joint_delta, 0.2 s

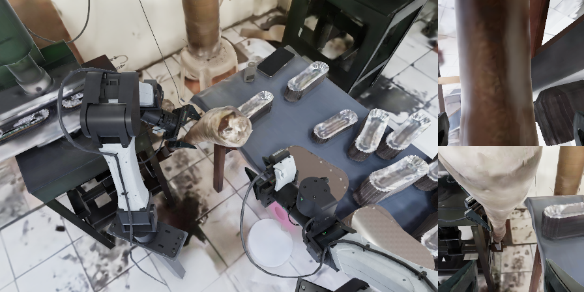R joints 50 69 18 39 -6 0, 220 30 165, 54 81 -21, 83 -56 -2, 53. L joints 22 110 59 -38 49 -67, 337 260 31, 29 -70 -65, 95 11 30, 94. Camera -120 1 790, 49 19 -85, 36 -93 0

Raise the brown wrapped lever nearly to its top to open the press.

R513642546681522501499 L567426534360440555504
